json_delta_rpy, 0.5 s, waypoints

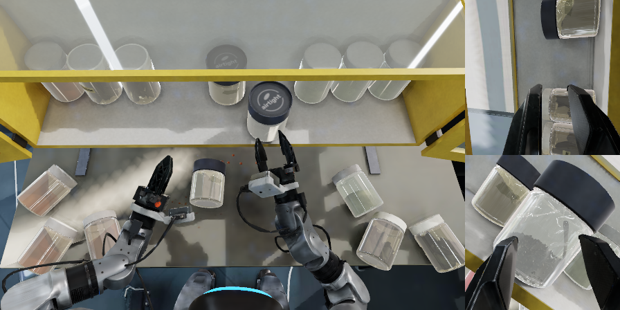R 385 -51 241, 91 29 30, 5 -78 62, 48. L 321 151 243, 91 -32 26, 29 5 -95, 19. Camera 90 7 805, 41 3 -91, 6 -100 0

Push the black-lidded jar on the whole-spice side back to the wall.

{"right": {"position": {"x": 61.6, "y": -2.1, "z": -5.6}, "rotation": {"roll": 8.6, "pitch": 17.5, "yaw": -8.5}, "grip": 0.59}, "left": {"position": {"x": -0.1, "y": 2.8, "z": -1.8}, "rotation": {"roll": 0.6, "pitch": 0.3, "yaw": 0.9}, "grip": 0.21}}
